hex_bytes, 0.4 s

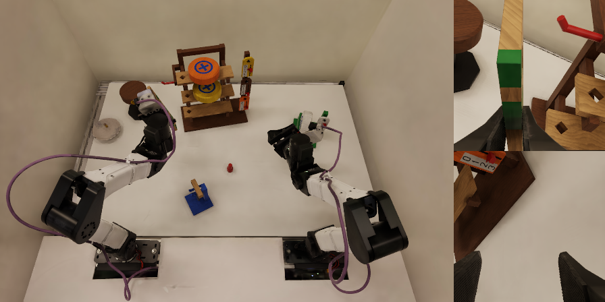R 185 817 538, -7 34 94, 66 72 -21, 52. L -223 723 593, -30 4 95, 92 -26 30, 10. Camera 964, 1 86 50, 100 -1 0

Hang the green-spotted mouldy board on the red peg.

9529F38486AD8524D15EA8446B4A668878B2B1CFFF
